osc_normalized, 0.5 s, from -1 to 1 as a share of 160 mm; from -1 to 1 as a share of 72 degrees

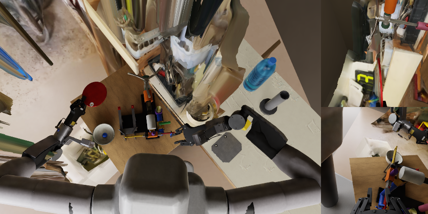R 236 -64 190, -19 84 -51, 89 37 26, 25. L 410 340 145, 88 -47 12, 0 -24 -97, 3. Camera 46 10 1223, 30 -1 -95, 3 -100 1

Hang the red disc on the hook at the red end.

[0.343, 0.556, 0.332, 0.002, -0.420, 0.118, 0.33, 0.087, -0.262, 0.317, -0.114, -0.093, -0.034, 1.00]
